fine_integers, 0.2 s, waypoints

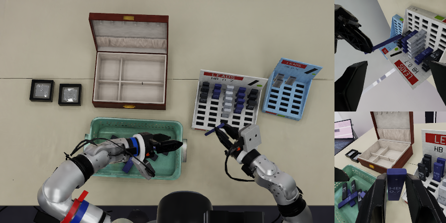R 294 -99 208, 73 64 -23, 58 -76 -29, 19. L 260 27 191, 25 -90 -37, 38 44 -81, 69. Camera 1 35 1367, 28 1 -96, 3 -100 0
29385,-9936,20773,-20294,-4271,-14375,1938,26025,2687,19067,2750,22838,-14407,6921

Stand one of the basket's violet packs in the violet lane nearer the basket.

31801,-9860,20042,-21950,-2970,-15204,627,24892,3249,17983,-1632,24781,-13447,7015
